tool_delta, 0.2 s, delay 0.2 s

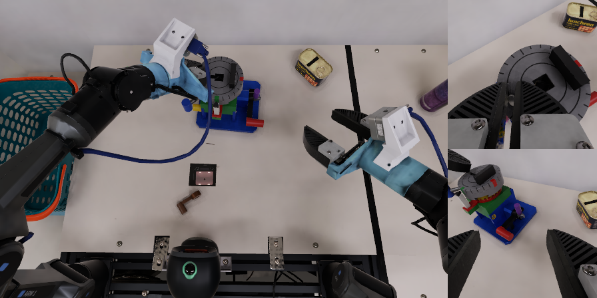R 193 490 197, -55 44 71, 83 19 52, 69. L -58 510 336, 43 69 58, 81 -1 -58, 7. Camera 685, -1 96 29, 100 1 0

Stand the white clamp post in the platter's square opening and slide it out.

R500500500500500500500 L492488494501498500493
